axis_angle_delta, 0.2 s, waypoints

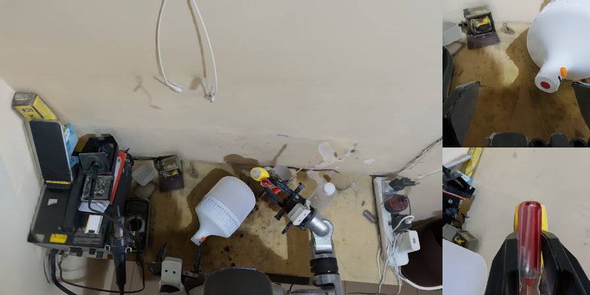R 292 -92 204, 58 77 26, 63 -63 45, 18. L 148 133 96, 90 -20 -38, -21 -98 0, 81. Camera 10 32 1117, 39 -1 -92, -1 -100 0

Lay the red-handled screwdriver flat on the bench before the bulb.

right position: -0.6 0.7 1.7; rotation: -0.39 -0.92 -0.08 0.6; gripper: 0.0
left position: 0.0 -0.1 0.0; rotation: 0.23 0.63 0.74 0.2
